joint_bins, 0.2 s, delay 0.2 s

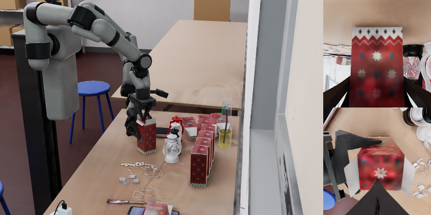R joints -95 20 -108 -82 105 49 -1, 391 -88 151, 0 1 -100, 73 -69 0, 0. L joints -44 34 -90 -101 -124 2 -27, 394 -77 68, 61 -59 -54, 69 73 -3, 58. Camera 880 -1660 850, -24 90 -37, 97 25 0

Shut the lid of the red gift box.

128 128 128 128 128 128 128 0 128 128 128 128 128 128 128 151
